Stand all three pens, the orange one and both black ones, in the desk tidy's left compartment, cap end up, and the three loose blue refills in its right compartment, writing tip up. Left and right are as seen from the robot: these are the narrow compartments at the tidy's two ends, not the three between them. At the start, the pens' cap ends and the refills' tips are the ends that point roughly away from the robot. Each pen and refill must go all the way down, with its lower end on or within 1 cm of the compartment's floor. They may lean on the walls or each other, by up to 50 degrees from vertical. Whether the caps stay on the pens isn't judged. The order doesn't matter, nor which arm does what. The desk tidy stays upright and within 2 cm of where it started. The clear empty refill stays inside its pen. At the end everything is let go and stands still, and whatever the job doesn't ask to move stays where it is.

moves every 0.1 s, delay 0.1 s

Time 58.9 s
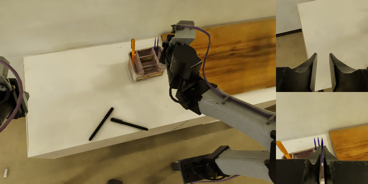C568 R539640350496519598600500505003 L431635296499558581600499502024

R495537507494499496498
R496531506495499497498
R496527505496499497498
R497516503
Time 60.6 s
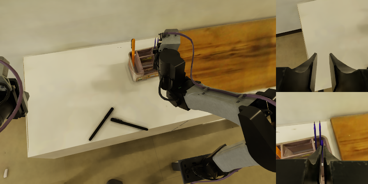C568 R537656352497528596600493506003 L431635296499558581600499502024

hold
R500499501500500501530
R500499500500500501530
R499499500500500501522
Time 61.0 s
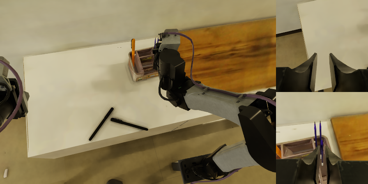C568 R537656352496529596600493506020 L431635296499558581600499502024

hold
hold
hold
hold
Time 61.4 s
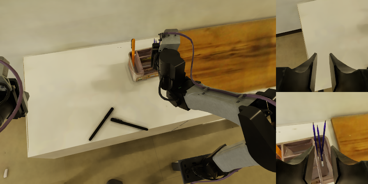C568 R537656352496529596600493506032 L431635296499558581600499502024

R500487500502501502500
R500476500505501504500
R506484473492501498500
R512494447479501492500
R501501432473492486500
R491510429470484482500
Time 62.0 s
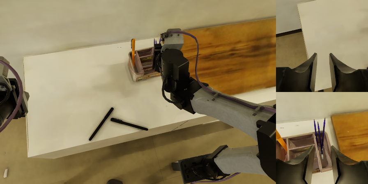C568 R537651344494534594599493509032 L431635296499558581600499502024

R484521436470478479500
R480526440471474479500
R480526442472471479500
R480524443473470479500
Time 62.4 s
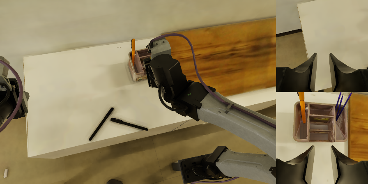C568 R529653327482557580593484533032 L431635296499558581600499502024

R479523444473469478500
R480526444472469477500
R482528442472469476500
R485527441472469476500
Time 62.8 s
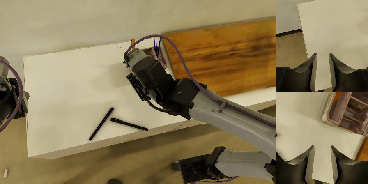C568 R519658314471577558576482563032 L431635296499558581600499502024

R486525441472468476500
R487523441472468476500
R488523444474470477500
R489523446475472477500
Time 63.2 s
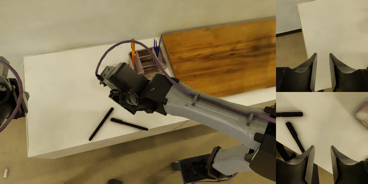C568 R509664300473592530550487586032 L431635296499558581600499502024

R495526460480479480500
R502529472485487482500
R512521481490493485500
R515511486493496488500
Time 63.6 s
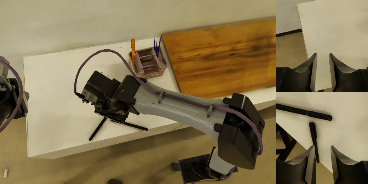C568 R501672291481598511532496595032 L431635296499558581600499502024

R513502488495496491500
R511500489496497493500
R512501489495497493500
R513501489495497492500
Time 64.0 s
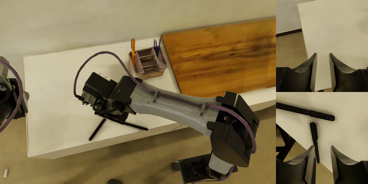C568 R502673291483598509531496595032 L431635296499558581600499502024

R512501490496497493500
R511502492497498494500
R509502494497499495500
R507502497498500497500
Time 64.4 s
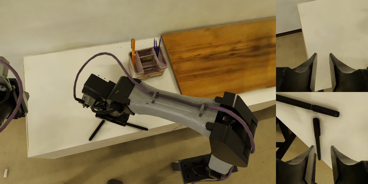C568 R503673289487599506528497596032 L431635296499558581600499502024

R504501499
hold
hold
hold
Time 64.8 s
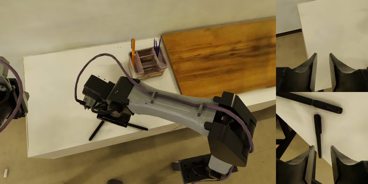C568 R505673288490599505528498596032 L431635296499558581600499502024

R501510497499500497500
R503520493498500494500
R504523491497500493500
R504522491497500494500
R504517494498501495500
R505516495498501495500
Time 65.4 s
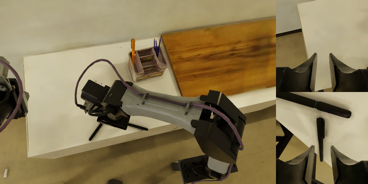C568 R506679286496600502526499597032 L431635296499558581600499502024

R505518495498501495500
R506518495498501494500
R504513496499501496500
R503508497
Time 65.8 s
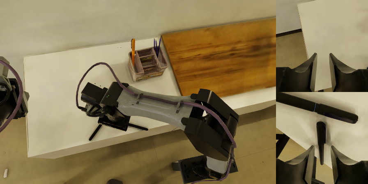C568 R507683285500600500526500597032 L431635296499558581600499502024

R502505497
R502505497
R502505497
R502505497
R502505497
R502505497
R502505498
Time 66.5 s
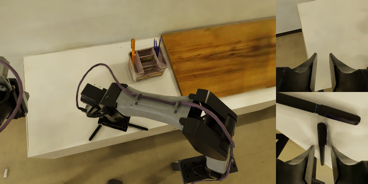C568 R507684285501600500526500596032 L431635296499558581600499502024

R502505499
R502505499
R502505499
R502505499
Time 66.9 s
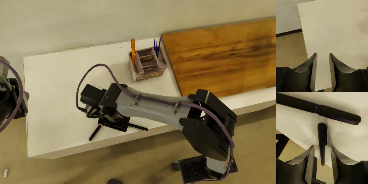C568 R507684285501600500527500596032 L431635296499558581600499502024

R502504499
R502504499
R502504499
R502505499499500499468
R502504499499500499468
R502501499499500500484
R501501498498500500492
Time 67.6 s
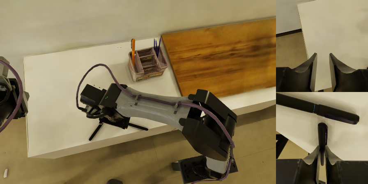C568 R507684285502600501527498596009 L431635296499558581600499502024

R501501498498500500492
R501501498498500500492
R497489500500500503492
R493479501501500506492
R489468504503500510492
R484458506506500514492
R477445514511501522492
R470435521515502528492
R464430534520506534492
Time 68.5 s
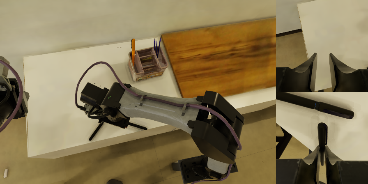C568 R505678286495600504528497596009 L431635296499558581600499502024

R461429544524509538492
R465427556527513541492
R469423567530517543492
R476413574533521545492
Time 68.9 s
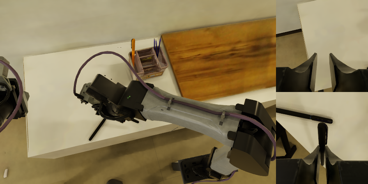C568 R498666293468592520535492593009 L431635296499558581600499502024

R480403575534522547492
R489391571535523548492
R496382569536524549492
R508375562536524550492
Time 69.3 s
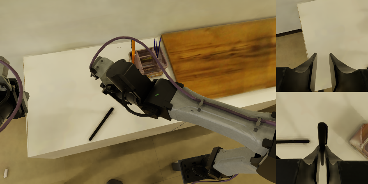C568 R496652309447570548556486582009 L431635296499558581600499502024

R518370557537524550492
R528373550535525549492
R535376545535525548492
R542389539532524546492
